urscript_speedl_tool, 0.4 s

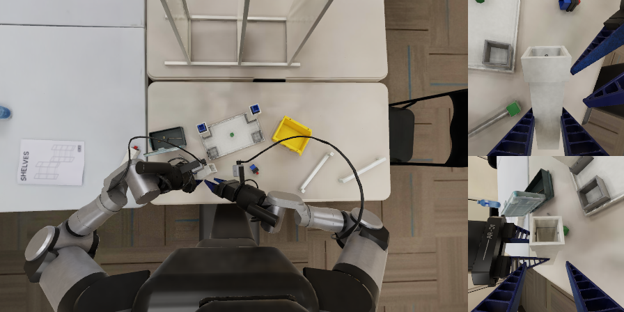R -65 721 -83, -76 55 35, 59 81 3, 57. L -116 755 -72, 51 86 -4, 41 -28 -87, 34. Camera 849, 4 100 2, 100 -4 0

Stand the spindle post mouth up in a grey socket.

speedl(in_tool([0.002, 0.001, 0.090, 0.02, 0.01, 0.01]), a=5) # right
rq_move(112) # right
speedl(in_tool([0.000, 0.000, 0.000, 0.00, 0.00, 0.00]), a=5) # left
rq_move(255) # left
